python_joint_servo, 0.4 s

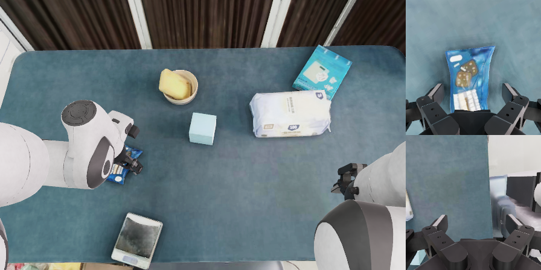R joints 0 -40 -1 -155 -1 113 45, 326 -255 305, -2 0 -100, -100 0 2, 85. L joints 6 23 -4 -140 2 162 -24, 480 251 13, -1 -2 -100, -37 -93 2, 85. Camera 219 -18 872, 40 4 -92, 8 -100 -1
right.servo_j([0.005, -0.707, -0.013, -2.700, -0.013, 1.976, 0.787])
right.gripper.move(0.085)
left.servo_j([0.098, 0.400, -0.079, -2.435, 0.036, 2.821, -0.424])
left.gripper.move(0.085)

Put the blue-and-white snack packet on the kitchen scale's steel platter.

left.servo_j([0.067, 0.399, -0.046, -2.438, 0.074, 2.834, -0.443])
